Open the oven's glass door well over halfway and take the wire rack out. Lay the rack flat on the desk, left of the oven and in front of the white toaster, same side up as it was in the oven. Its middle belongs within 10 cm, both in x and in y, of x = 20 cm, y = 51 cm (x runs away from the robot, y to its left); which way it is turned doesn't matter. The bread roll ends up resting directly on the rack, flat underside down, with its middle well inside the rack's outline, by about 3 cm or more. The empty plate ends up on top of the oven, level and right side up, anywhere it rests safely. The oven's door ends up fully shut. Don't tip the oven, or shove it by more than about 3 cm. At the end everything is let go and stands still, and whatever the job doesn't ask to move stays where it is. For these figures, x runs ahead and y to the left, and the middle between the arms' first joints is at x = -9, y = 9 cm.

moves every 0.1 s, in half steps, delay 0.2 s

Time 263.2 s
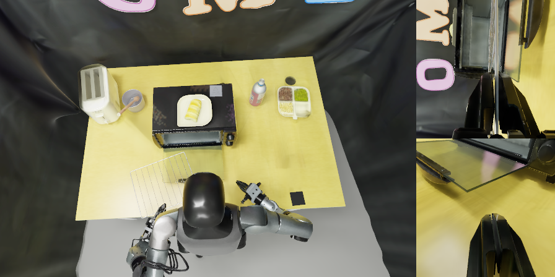C571 R535775294429528564567500574000e583725246 L459758269539508592504599490004e457720205

L471496488496486502497
L469498490496486504497e498484498
L467500491496484504497
L461502491496482504497
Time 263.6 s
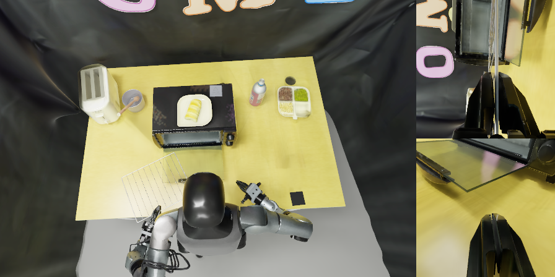C571 R535775294429528564567500574000e583725246 L454757267530509595505599489004e458718204

L461502491496480504497
L459502489494480506497
L467502491494486506497
L470506498496488506497
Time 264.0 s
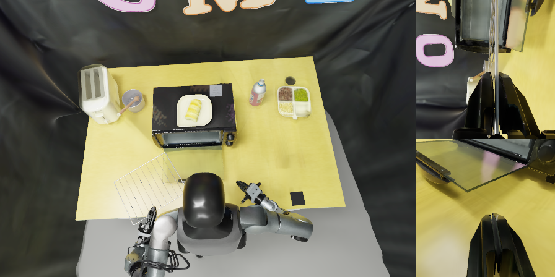C571 R535775294429528564567500574000e583725246 L449756267521510597506599489004e458717204

L469508506496488506497
L465510509496484506497
L463510511496484506497
L461510511498484506497
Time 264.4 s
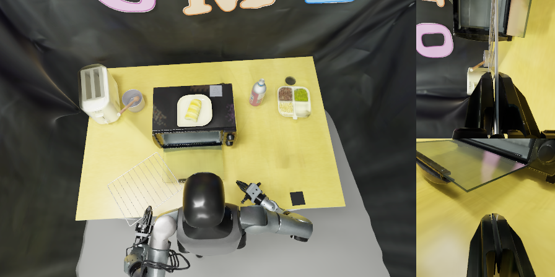C571 R535775294429528564567500574000e583725246 L444757268513511599505599488004e458718204

L461510509498486506497
L467510514498488504497
L473510518496490504497
L474508522498492504497
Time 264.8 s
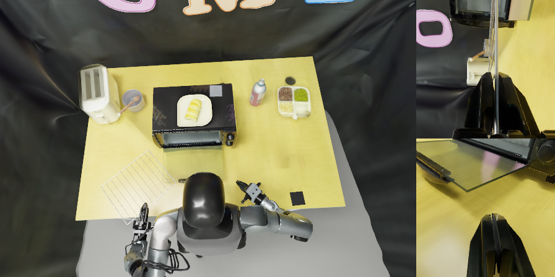C571 R535775294429528564567500574000e583725246 L439759271505510599505599489004e458721205

L474508522498492506497
L476508522500492504497
L476510522498492504497
L476510522498492504497
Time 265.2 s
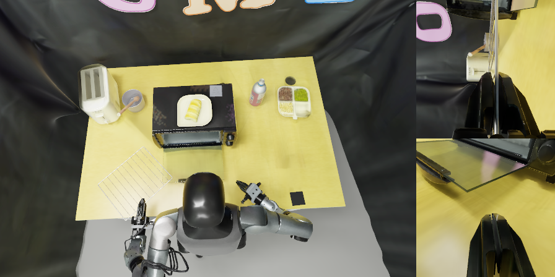C571 R535775294429528564567500574000e583725246 L436760275501510600505599490004e456724207

R492504497 L476508520498492504497
R484506497 L474508520498492502497
R478510494 L472508520498492502497
R474510494 L472508520498490502497
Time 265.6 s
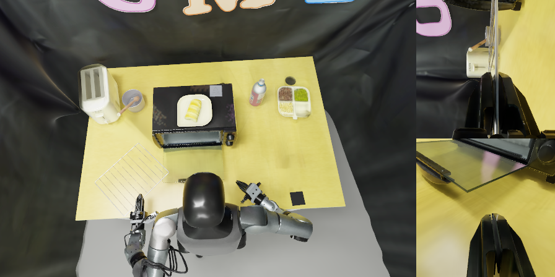C571 R535775294429528564567501574000e583726246 L432761280496509600505600492004e455728208

R474510494 L472508520498490502497
R474508494 L472506520498490502497
R474508494 L472506520496492502497
R474508496 L473508518496492500497
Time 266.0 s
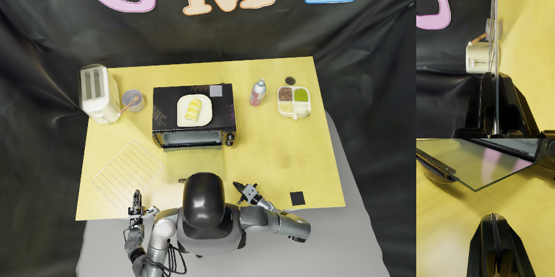C571 R531777293429528564567501574000e582728246 L429762285492508599505600493004e454731210

R474508496 L472510520498492500497
R474508494 L470512520498490500497
R472508494 L471512518496490500497
R472508494 L471510518496490500497
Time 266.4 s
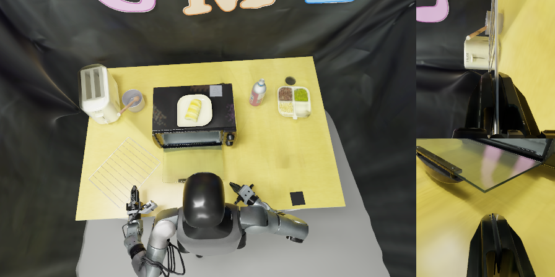C571 R528778292429528564567501574000e581730245 L425763289487508599507600493004e452734213

R472508496 L472510520496490500497
R474508496 L474510520498490500497
R472506502 L479516516494492494497
R469504510 L481524515491494489497
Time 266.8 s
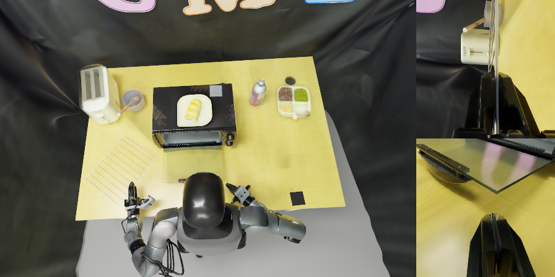C571 R524780292429528564567501574000e579732245 L421765294482509598509599493004e451737216

R467504514 L485526515487496487497
R467504515 L485528515487496485497
R477502508 L489518509493496491497
R479494510 L492516503491498489514
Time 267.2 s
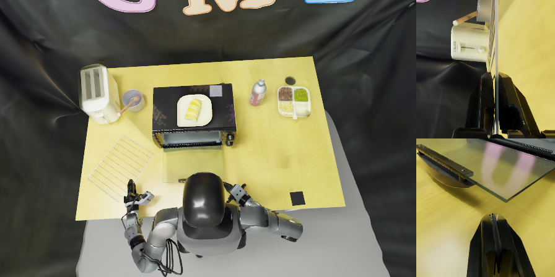C571 R519781294429528564567500574000e578735246 L419769297480515597517598489004e449740219

R479488514 L494516500489500487500
R476482522 L496520498487500483500
R476482522 L498520498487500481491
R483474519e500500500 L498516498487500485493
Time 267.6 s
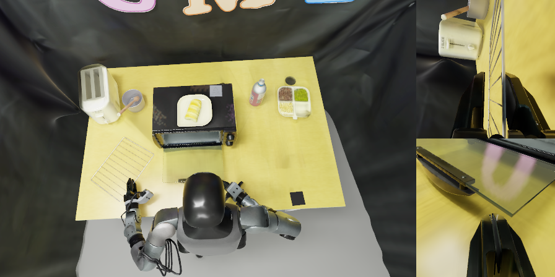C571 R516780296428529564566499575000e577736247 L418772298480521596525595484016e448740220

R489460517502502506500e504494498 L496512500489500487500
R492450519506502506500 L496512500491500489500
R492448519506502506500 L496510500493500489500
R494448520506502506500 L496512498491502489500
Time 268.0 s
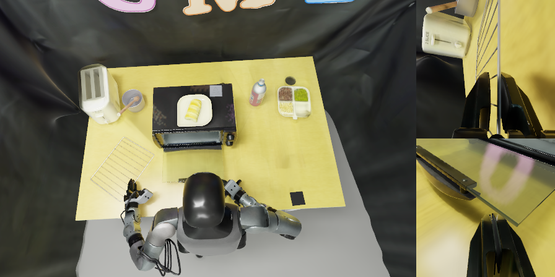C571 R514778297428531562566500575000e577736248 L418775298482529594535591479008e447740220

R495448518504502506500 L496512498491502489500
R495456518504502504500 L496512496491502491500
R494458520504504504500 L498512496491500491508
R494458522506502504500 L496514496489500491507
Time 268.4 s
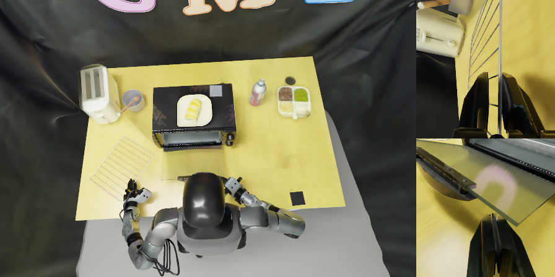C571 R514772299428530562565501576000e580733249 L418777298485533593542588476010e446739221

R494452524506502504500 L494510498491500491500
R494452524506502504500 L496508500491500489500
R494454522504502504500 L494508500491500489500
R494454522504502504500 L494508500491500489500
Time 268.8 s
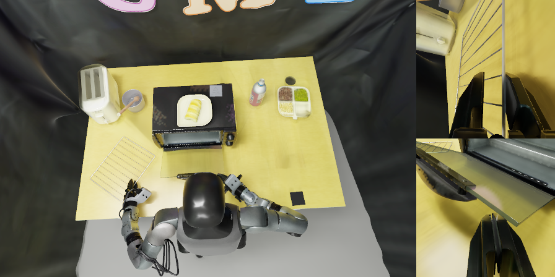C571 R514767301428530563566500575000e581730251 L418779298487539591547583471017e445739221

R494460520 L494506500493502491500
R494462522504502504500 L494506498493500491509
R494462524 L496506500493500491509
R496458526 L496506500493500491505
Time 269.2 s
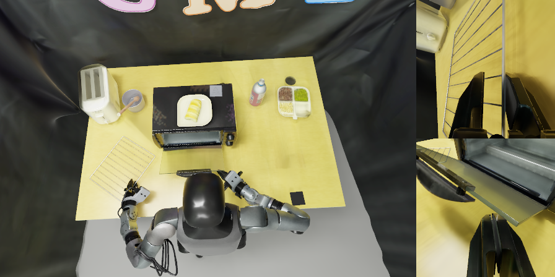C571 R514762304429530563566500575000e582727253 L418781298490544589553578467019e444739222

R496458528 L494506500493502491500
R496460528e501496512 L492506499491502489500
R496460528e501496512 L494506500491502489500
R496466522 L496504500493500491500
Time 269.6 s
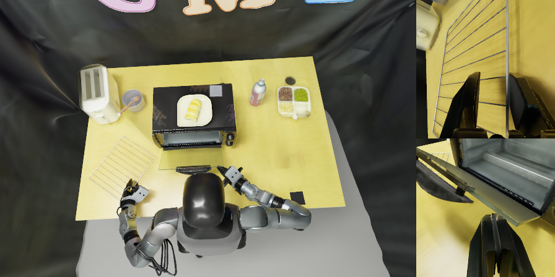C571 R514757307429530563567501575000e583726255 L418782298493548587559573464025e443739223

R494466524 L498502496
R494466528 L505498492
R496464532 L509498491
R496466530 L511498489
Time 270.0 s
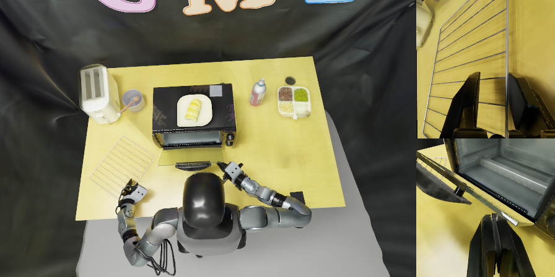C571 R514753311429530564567501574000e583725258 L418783298496551586563568462025e442738223

R496468530 L511498491
R498468532 L511498489
R498472528 L509498491
R500474530 L507494492500502506507
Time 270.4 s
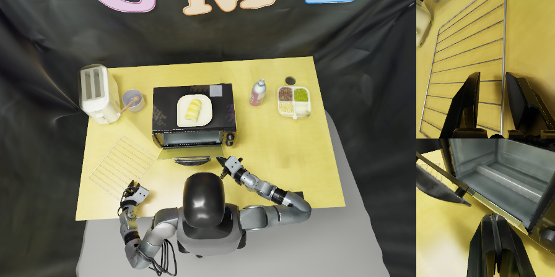C571 R513749316429529564567501574000e583724261 L420783296496551586564568463025e443738222

R499476534 L505488492501502508507
R499476538 L505484492501502510500
R499476538 L505482492501502510500
R497476536 L502480494503502512500
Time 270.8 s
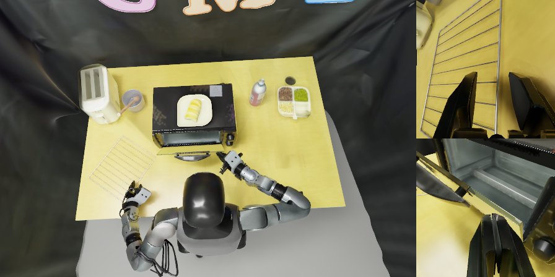C571 R513747320429529564567501574000e583723265 L422782295496550586563569463032e445737220

R497474538 L500480494503500512500
R498478532 L498482494501500510500
R500480526 L494476498501500510507
R498484522 L492470499501502512507
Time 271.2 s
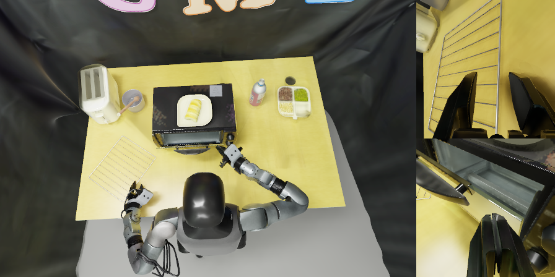C571 R513744326429529565568501574000e581723269 L424779294494548588560572465032e446736217

R498480524 L492464501503502512500
R498480524 L492462501503500512500
R498482524 L490462503503500512500
R496480524 L490464501501500512500
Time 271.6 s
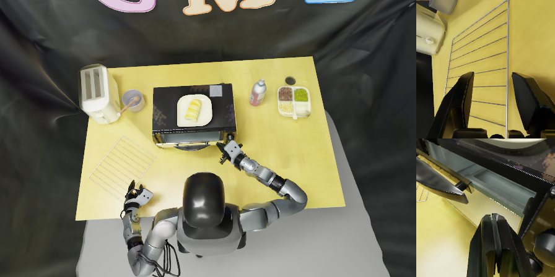C571 R513744329430530564568501574000e581723270 L424774295492546589558574466038e447734216

R496482520 L490472501501502510500
R497484518 L492470501499502508510
R497484518 L492468503499500508510
R496482520 L492464505499500508505e502496496
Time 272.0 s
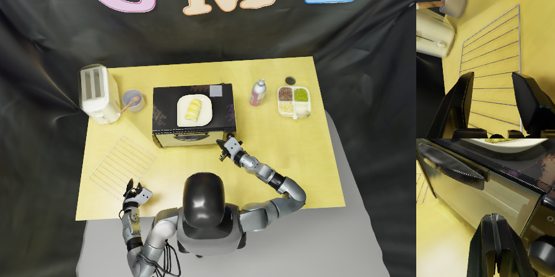C571 R513743331430530565568501573000e580724272 L423769295491544589554578468040e447733215

R496482520 L490462505500500506500
R496482522 L490462505
R496482522 L490462505500500506500
R496482522 L490462505499500508500
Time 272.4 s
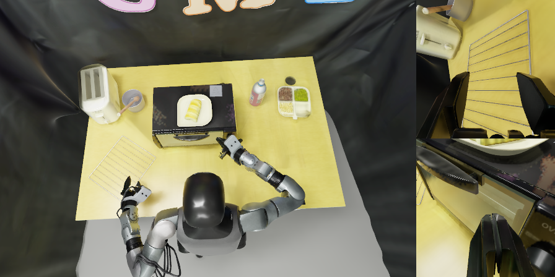C571 R513743334430530565568501573000e579724273 L423764297490543590553578468047e447732214

R497482518 L490466503499500508500
R504484506 L490466503500500506510
R512486497 L490464505500500506510
R517484491506500504500 L492462505500500506505
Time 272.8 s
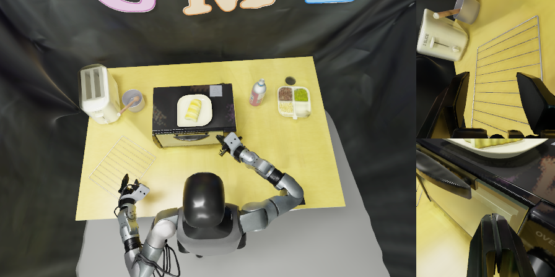C571 R513743336430530565568501573000e579724275 L422758298489542590552579469050e446730214

R517478491508498505500 L492462505500500506500
R517476491508498505500 L490462503500500506500
R519476491508500503500 L490462505499500508500
R519478491508500503500 L490462505499500508500
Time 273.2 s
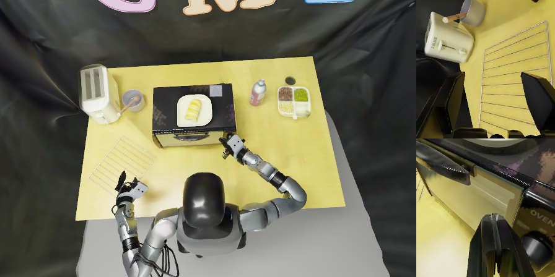C571 R517744333430531564568502573000e581723271 L422753299489541590552580470056e445729214

R515478491508500503500 L490466503500500506500
R515478493508498505500 L490466503500498506510
R517478491508498505500 L490464503500498506510
R519480491508500503500 L490462505499500508506
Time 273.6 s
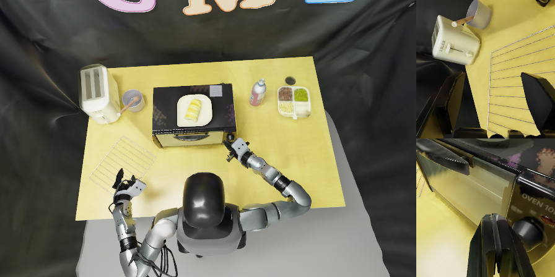C571 R520745330430531564568502573000e583720267 L421747301489540591551581470059e443727215

R519480491508500503500 L490462503499500508500
R517480491508498503500e506494476 L490462503500498506500
R519480491508498503500e506494476 L490462503500498506500
R519478493510500503500 L490462505500498506500
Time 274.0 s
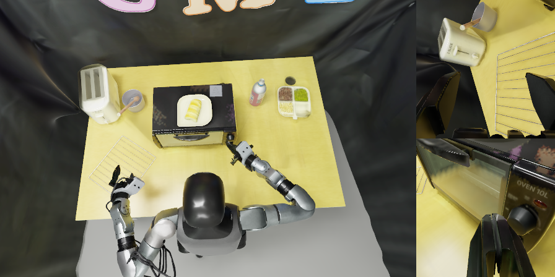C571 R524745327430531564568503573000e585718263 L421741302489540591550582471066e441726215

R516478495510498501500 L488464503499498508500
R508478501510498501500 L490466503500498506510
R502480506508498501500 L490468501500498506510
R499482508508500501500 L490470501500498506505
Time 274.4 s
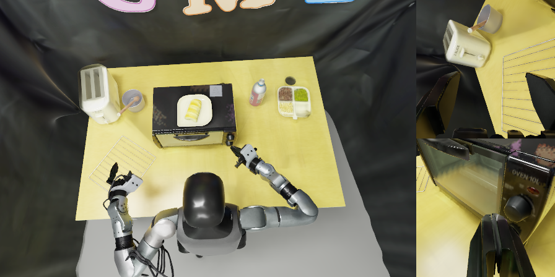C571 R528745324429530564568504573000e586716259 L420735303488539591549582471071e439724216

R499486508506500500500 L488472501502498506500
R499486508506500500500 L490474501502498506500
R499486508506500500500 L490476501502498506500
R502488506 L490476501500498506500
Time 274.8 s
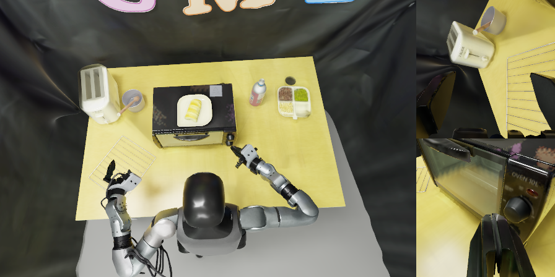C571 R528744324429529564568503574000e586716259 L420732304488539591549582471076e438723217

R502492504 L490478501500500506500
R500496502 L490478501500500506500
L490480499502498506500
L490480499502498506500
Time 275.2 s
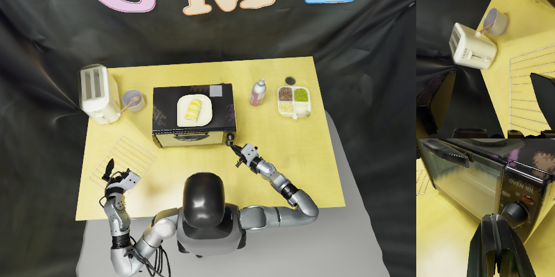C571 R528743325429528565568502574000e586716259 L420729305488539591548582471076e437722218

L490482499502498506500
L490480501502498506500
L488480501502498506500
L488480499500496506500
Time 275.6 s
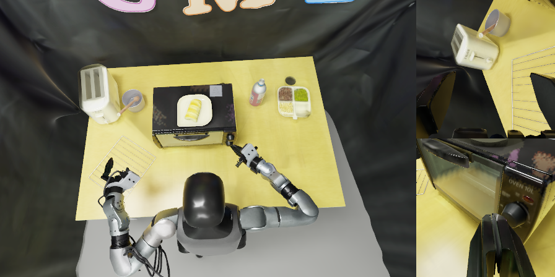C571 R528743325429528565568501574000e586716259 L420728305488539591548583471076e436722219

L488480499500496506500
L488480499500496506500
L492482499
L490484499
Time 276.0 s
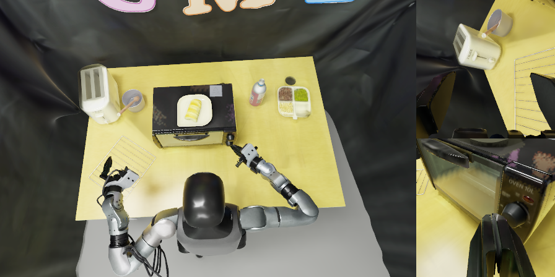C571 R528743325429528565568502574000e586716259 L419726306487538591548583472076e435721219

L490488497
L490490497
L490490497
L490492497
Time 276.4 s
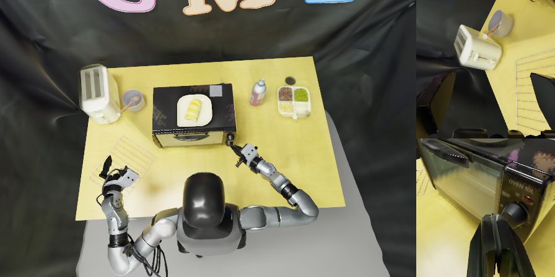C571 R528743325429528565568502574000e586716259 L419724306487539591547583471076e435721220

L490492497
L492494497
L494496498
hold
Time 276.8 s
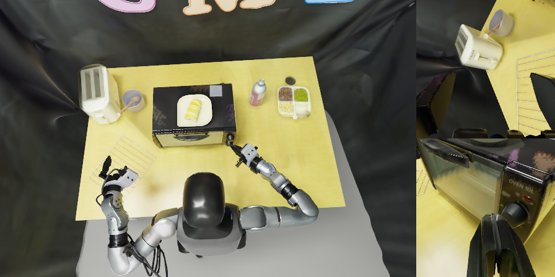C571 R528743325429528565568502574000e586716259 L419724306487538591547584472076e435721220

hold
hold
hold
hold
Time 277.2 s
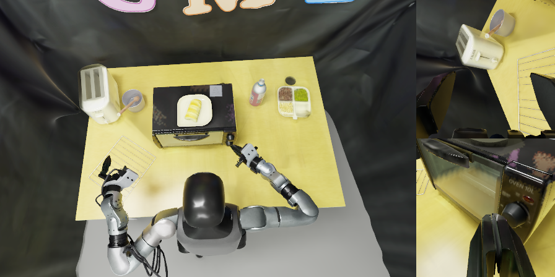C571 R528743325429528565568502574000e586716259 L419723306487538591546584472076e435721220

L500500502502500498500e500504500
L504500506506502494500e500508504
L507500515511502487500e497514508
L512500523516502477500e495520516
L518500531518504469500e492526521
L521502538521504461500e490530527
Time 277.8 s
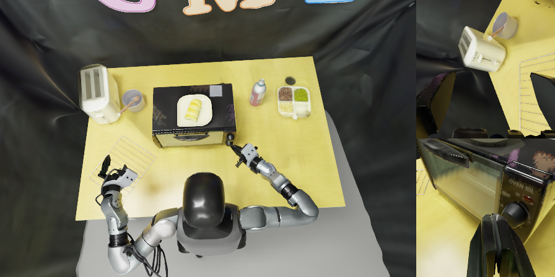C571 R528743325429528565568502574000e586716259 L419723307488534593549584476076e434722221

L527502544523506456500e489534533
L530502550524506450500e491536541
L538500557524508446500e490536547
L543502562521510441500e490534555
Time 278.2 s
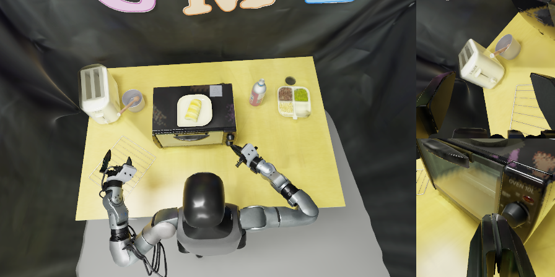C571 R528743325429528565568502574000e586716259 L421721314495521598566574487076e433728226

L549502566519512439500e491532562
L557502569515514439500e493530568
L567502571511516441500e494526572
L575504572504520444500e496518576
